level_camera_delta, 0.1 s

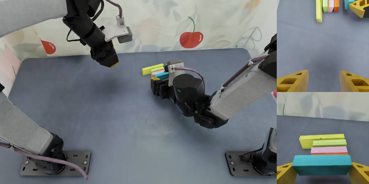R 92 488 393, -34 32 89, 94 7 33, 61. L -84 398 408, 42 90 14, 31 0 -95, 37. Camera 542, 0 83 56, 100 0 0

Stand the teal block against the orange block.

R507520503500502491494 L500500500500500500501
